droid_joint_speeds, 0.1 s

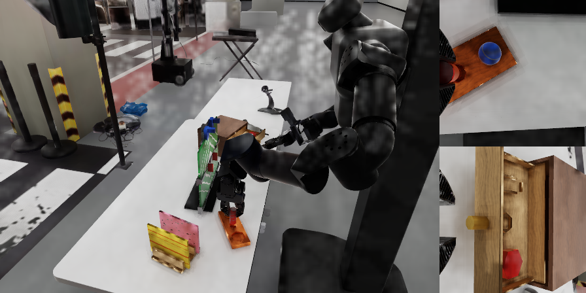R joints 36 -30 28 -119 -32 -1 -54, 272 -244 80, 76 -29 -58, -35 -94 0, 33. L joints -24 67 -51 -111 0 29 -57, 345 270 92, -1 -31 -95, -100 3 0, 23. Camera 221 1039 797, 19 -85 -50, -98 -21 0

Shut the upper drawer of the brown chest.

[-0.17, 0.00, -0.07, 0.02, -0.14, 0.15, 0.03, 0.68, 0.03, -0.07, -0.04, 0.06, -0.05, 0.01, 0.05, 1.00]
